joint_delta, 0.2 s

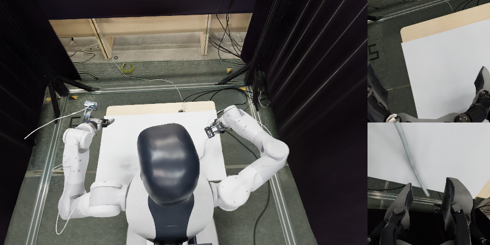R joints -3 -31 -18 -86 -84 -57 -1, 476 -287 70, 17 27 -95, 88 40 27, 41. L joints 91 -49 -111 -125 36 -4 -74, 460 361 305, 80 -17 -58, -24 -97 -4, 126. Camera -166 -39 1319, 49 -3 -87, -5 -100 1

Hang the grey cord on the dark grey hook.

R586427361533481500464497
